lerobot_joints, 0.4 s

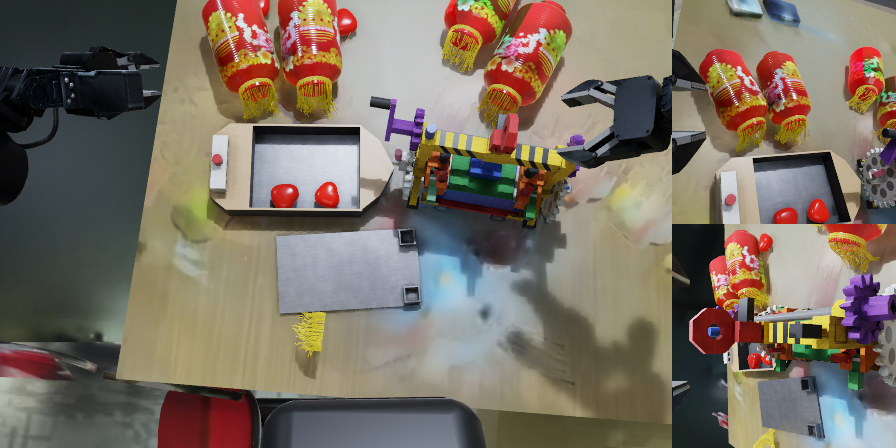R joints -65 -69 71 -90 138 -14 -64, 491 -286 327, 12 71 -70, -99 16 -1, 69. L joints -47 58 -50 -85 4 3 -55, 577 284 293, 43 -50 -75, -87 1 -50, 32. Camera 155 20 1162, 24 0 -97, 0 -100 0
{"right_j1.pos": -64.8, "right_j2.pos": -69.4, "right_j3.pos": 71.4, "right_j4.pos": -90.2, "right_j5.pos": 138.4, "right_j6.pos": -14.1, "right_j7.pos": -64.1, "right_grip.pos": 65, "left_j1.pos": -47.4, "left_j2.pos": 57.9, "left_j3.pos": -49.7, "left_j4.pos": -85.3, "left_j5.pos": 3.7, "left_j6.pos": 2.8, "left_j7.pos": -55.1, "left_grip.pos": 30}

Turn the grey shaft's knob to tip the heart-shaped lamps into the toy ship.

{"right_j1.pos": -65.5, "right_j2.pos": -70.4, "right_j3.pos": 70.9, "right_j4.pos": -89.9, "right_j5.pos": 138.2, "right_j6.pos": -13.9, "right_j7.pos": -65.3, "right_grip.pos": 65, "left_j1.pos": -47.4, "left_j2.pos": 57.9, "left_j3.pos": -49.7, "left_j4.pos": -85.3, "left_j5.pos": 3.7, "left_j6.pos": 2.8, "left_j7.pos": -55.1, "left_grip.pos": 30}
